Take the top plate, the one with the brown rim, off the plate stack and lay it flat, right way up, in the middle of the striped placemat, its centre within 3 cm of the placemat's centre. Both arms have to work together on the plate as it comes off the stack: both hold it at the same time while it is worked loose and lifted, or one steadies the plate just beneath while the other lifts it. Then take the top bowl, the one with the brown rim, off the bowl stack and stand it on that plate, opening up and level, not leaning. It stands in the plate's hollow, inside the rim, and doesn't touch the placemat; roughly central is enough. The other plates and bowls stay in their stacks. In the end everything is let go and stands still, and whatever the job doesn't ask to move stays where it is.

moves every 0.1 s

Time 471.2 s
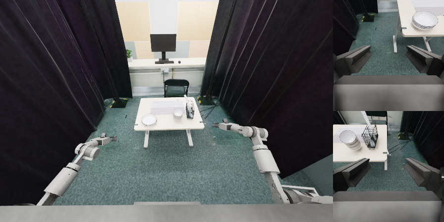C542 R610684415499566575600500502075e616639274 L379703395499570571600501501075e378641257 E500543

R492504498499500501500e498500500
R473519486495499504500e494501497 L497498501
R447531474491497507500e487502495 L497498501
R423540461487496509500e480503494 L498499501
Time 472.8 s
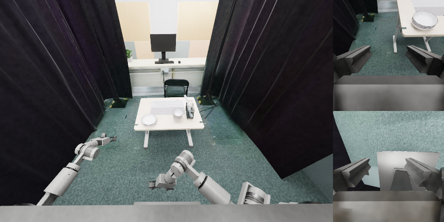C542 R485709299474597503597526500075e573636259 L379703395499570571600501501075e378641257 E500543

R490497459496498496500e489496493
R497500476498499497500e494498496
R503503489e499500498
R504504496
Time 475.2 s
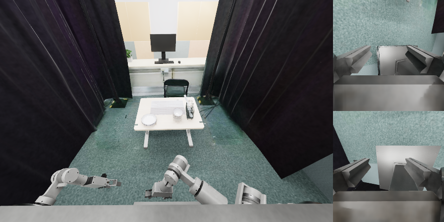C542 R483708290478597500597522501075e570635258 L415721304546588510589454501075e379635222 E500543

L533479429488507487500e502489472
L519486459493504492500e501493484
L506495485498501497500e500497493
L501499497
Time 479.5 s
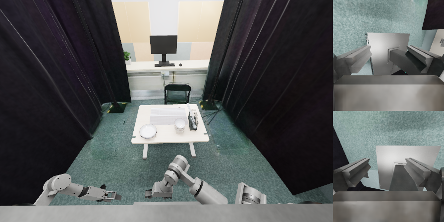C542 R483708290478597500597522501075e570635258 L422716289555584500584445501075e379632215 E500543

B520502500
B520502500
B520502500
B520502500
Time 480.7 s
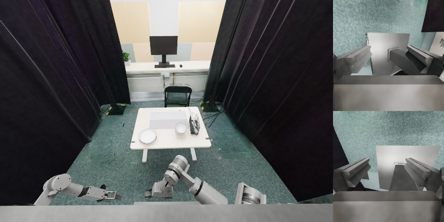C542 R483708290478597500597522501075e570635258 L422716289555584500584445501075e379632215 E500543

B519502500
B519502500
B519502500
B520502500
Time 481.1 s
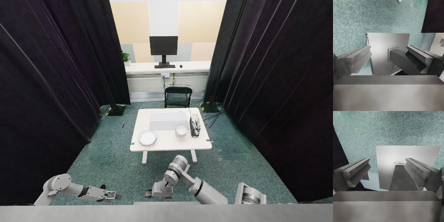C542 R483708290478597500597522501075e570635258 L422716289555584500584445501075e379632215 E500543

B520502500
B520502500
B520502500
B520502500
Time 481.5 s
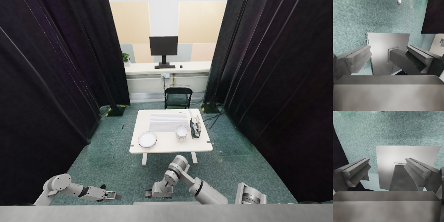C542 R483708290478597500597522501075e570635258 L422716289555584500584445501075e379632215 E500543

B520502500
B520502500
B520502500
B520501500
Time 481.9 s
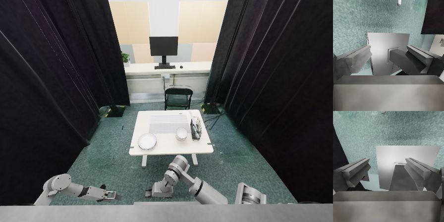C542 R483708290478597500597522501075e570635258 L422716289555584500584445501075e379632215 E500543

B520501500
B520501500
B520502500
B520502500
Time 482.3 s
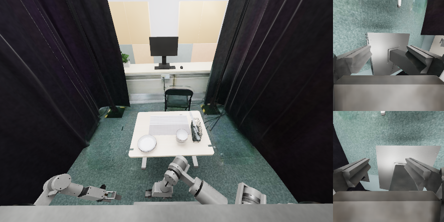C542 R483708290478597500597522501075e570635258 L422716289555584500584445501075e379632215 E500543

B520502500
B520502500
B520502500
B520502500
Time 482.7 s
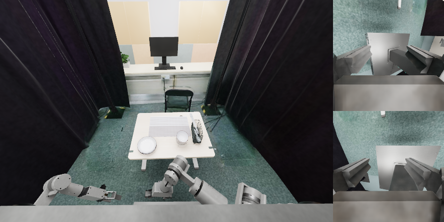C542 R483708290478597500597522501075e570635258 L422716289555584500584445501075e379632215 E500543

B520502500
B520502500
B520502500
B520502500
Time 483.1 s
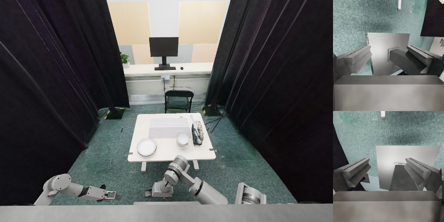C542 R483708290478597500597522501075e570635258 L422716289555584500584445501075e379632215 E500543

B520502500
B520502500
B520502500
B520502500
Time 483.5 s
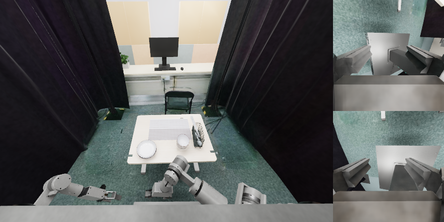C542 R483708290478597500597522501075e570635258 L422716289555584500584445501075e379632215 E500543

B520502500
B520502500
B520501500
B520501500
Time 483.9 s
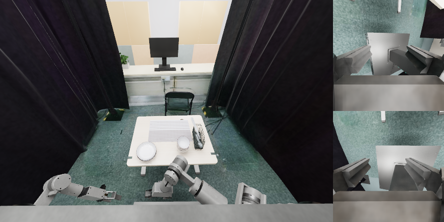C542 R483708290478597500597522501075e570635258 L422716289555584500584445501075e379632215 E500543

B520501500
B520502500
B520502500
B520502500
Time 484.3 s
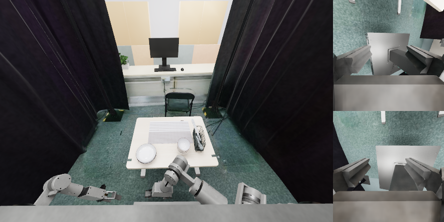C542 R483708290478597500597522501075e570635258 L422716289555584500584445501075e379632215 E500543

B520502500
B520502500
B520502500
B520502500
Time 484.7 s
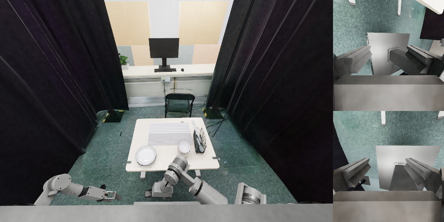C542 R483708290478597500597522501075e570635258 L422716289555584500584445501075e379632215 E500543

B520502500
B520502500
B520502500
B519502500
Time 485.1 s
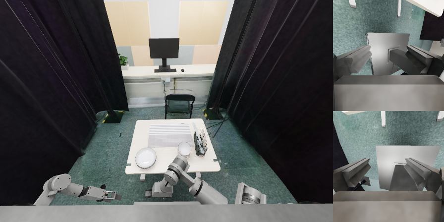C542 R483708290478597500597522501075e570635258 L422716289555584500584445501075e379632215 E500543

B520502500
B520502500
B520502500
B520502500
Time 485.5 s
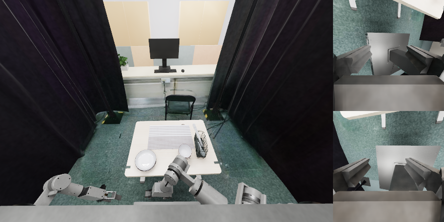C542 R483708290478597500597522501075e570635258 L422716289555584500584445501075e379632215 E500543

B520501500
B520501500
B520501500
B520502500
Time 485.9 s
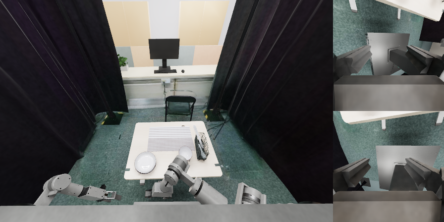C542 R483708290478597500597522501075e570635258 L422716289555584500584445501075e379632215 E500543

B520502500
B520502500
B520502500
B520502500
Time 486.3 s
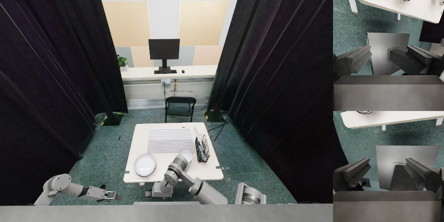C542 R483708290478597500597522501075e570635258 L422716289555584500584445501075e379632215 E500543

B520502500
B520502500
B520502500
B520502500
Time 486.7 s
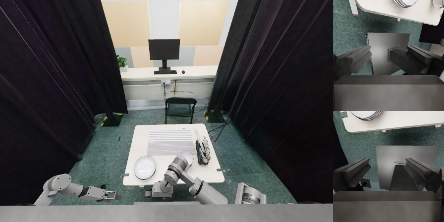C542 R483708290478597500597522501075e570635258 L422716289555584500584445501075e379632215 E500543

B520502500
B520502500
B520502500
B520502500
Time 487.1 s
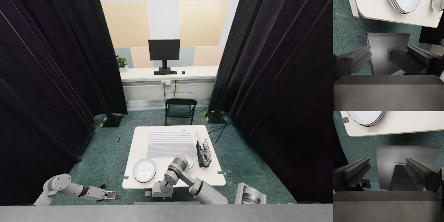C542 R483708290478597500597522501075e570635258 L422716289555584500584445501075e379632215 E500543

B520502500
B520502500
B520501500
B520501500
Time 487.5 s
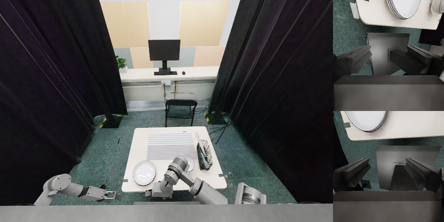C542 R483708290478597500597522501075e570635258 L422716289555584500584445501075e379632215 E500543

B520502500
B520502500
B520502500
B519502500
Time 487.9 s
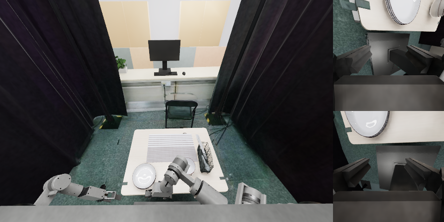C542 R483708290478597500597522501075e570635258 L422716289555584500584445501075e379632215 E500543

B519502500
B519502500
B520502500
B520502500
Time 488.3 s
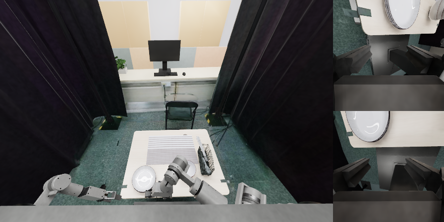C542 R483708290478597500597522501075e570635258 L422716289555584500584445501075e379632215 E500543

B520502500
B520502500
B520501500
B520501500
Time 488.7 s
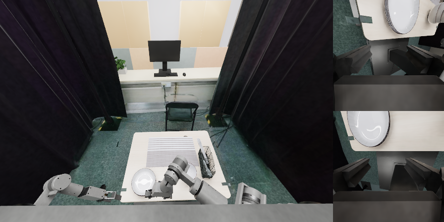C542 R483708290478597500597522501075e570635258 L422716289555584500584445501075e379632215 E500543

B520501500
B520502500
B520502500
B520502500
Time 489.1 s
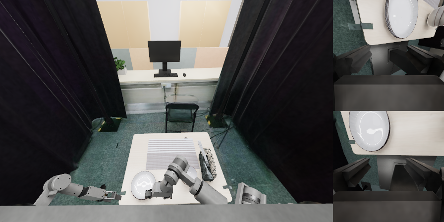C542 R483708290478597500597522501075e570635258 L422716289555584500584445501075e379632215 E500543

B520502500
B520502500
B520502500
B520502500
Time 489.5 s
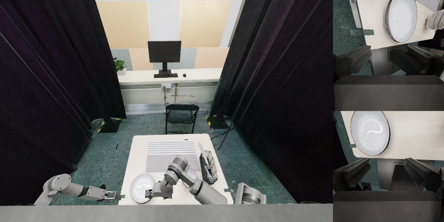C542 R483708290478597500597522501075e570635258 L422716289555584500584445501075e379632215 E500543

B520502500
B520502500
B520502500
B515501500
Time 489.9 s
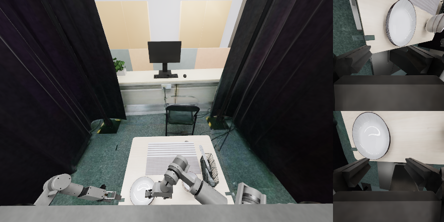C542 R483708290478597500597522501075e570635257 L422716289555584500584445501075e379632215 E500543

B510501500
B505501500
hold
hold
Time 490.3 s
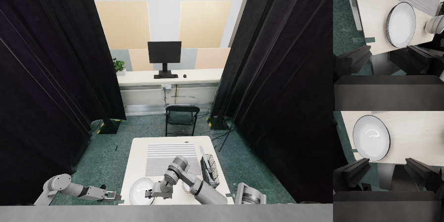C542 R483708290478597500597522501075e570635258 L422716289555584500584445501075e379632215 E500543

hold
B506501500
B511501500
B516501500
B518501500
B519501500
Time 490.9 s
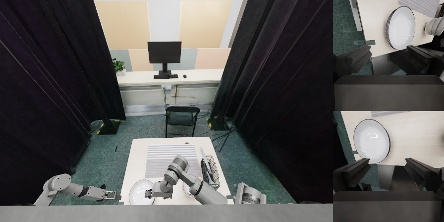C542 R483708290478597500597522501075e570635258 L422716289555584500584445501075e379632215 E500543

B519501500
B519501500
B519501500
B519501500
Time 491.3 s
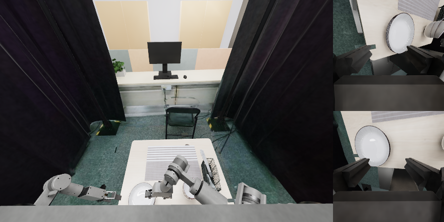C542 R483708290478597500597522501075e570635258 L422716289555584500584445501075e379632215 E500543

B519501500
B519501500
B515501500
B510501500
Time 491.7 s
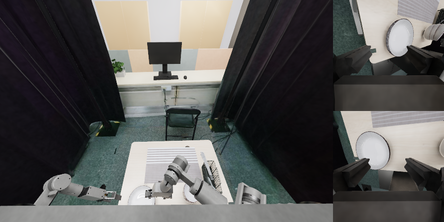C542 R483708290478597500597522501075e570635257 L422716289555584500584445501075e379632215 E500543

B505501500
hold
hold
hold
R499506499500500500482 L502504500500500500483
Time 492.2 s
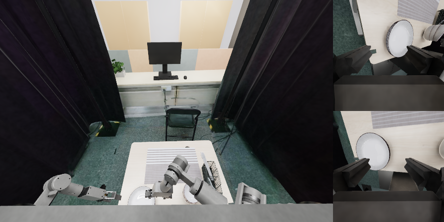C542 R483709290478597500597522501072e570635258 L422716289555584500584445501072e378632215 E500543

R498512499500500500482 L504508500500500500483
R498513499500500500488e506502516 L505508500500500500489e484498502
R498509499e507503520 L504506500e478497502
R498510501500499500473 L502507500500500501473
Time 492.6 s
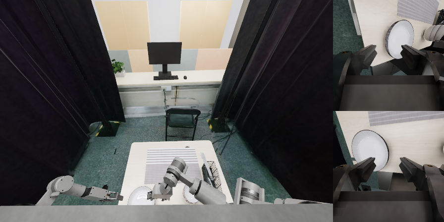C542 R483714289478598500598522501051e572635262 L424719290555584501584445501051e375631215 E500543

R498513500500500500472 L504508500500500501472
R498513499500500500481 L505508500500500500481e487499504
R498512499e504500516 L505508500e482498504
R498511499e505500519 L502508500
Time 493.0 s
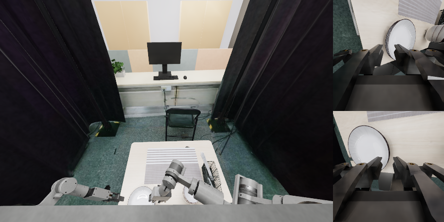C542 R482719288478598499598522501025e573636265 L426723290555584501584445501025e371631216 E500543

R497509501 L502507500
R499507500 L503504500
R499506499500500500493 L503504500500500500493e487499504
R498507500500500500493e501499513 L503506500500500500493e485498506
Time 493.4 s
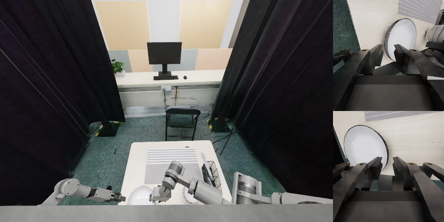C542 R481723288478598500598522501022e573635267 L428725290555584501584445501022e369631217 E500543

R498507500500500500494e502499515 L503506500500501500495
R498505501 L503505500
R499506501 L503504500
R498505500 L502504500e492499503
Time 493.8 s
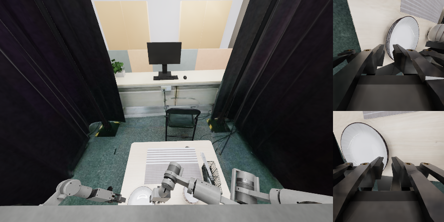C542 R481726288479598500598521501018e573635270 L429727289555584500584445501018e368631218 E500543

R499505500e501499510 L502504500e489498504
R499504500e501499512 L501503500
R498503501 L500503500
R499503501 L502503500
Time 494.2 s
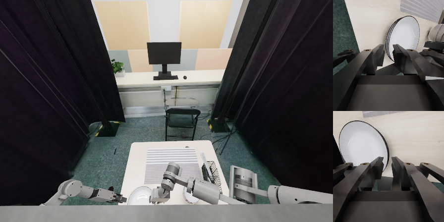C542 R481727288478598500598522501018e573635273 L429728289555584500584445501018e366631220 E500543

R499504500 L502503500
R499504500 L502503500e493499503
R499503500e501498510 L502503500e492499503
R499503500e501498512 L501503500
